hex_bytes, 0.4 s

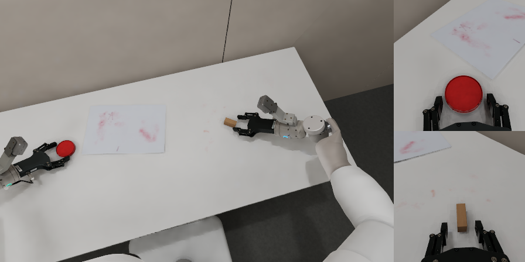R 157 789 384, -80 50 33, 38 0 92, 46. L -483 809 279, 58 50 64, 75 -1 -67, 72. Camera 827, 0 91 41, 100 0 0

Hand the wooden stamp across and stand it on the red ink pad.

7C88008AF8008008006168BA801721800800800000
